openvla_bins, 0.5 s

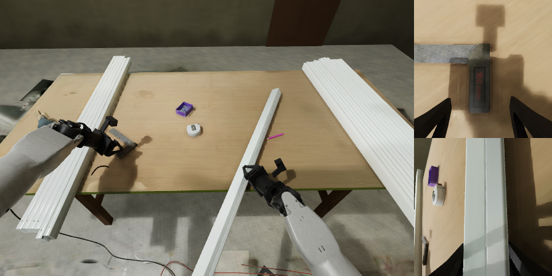R 158 128 785, -36 -27 89, 53 73 44, 40. L -374 35 841, 34 25 91, 79 45 -42, 58. Base. Camera 714, -1 -67 -75

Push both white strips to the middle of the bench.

123 128 127 134 125 132 157 128 128 128 128 128 128 163 128 128 128
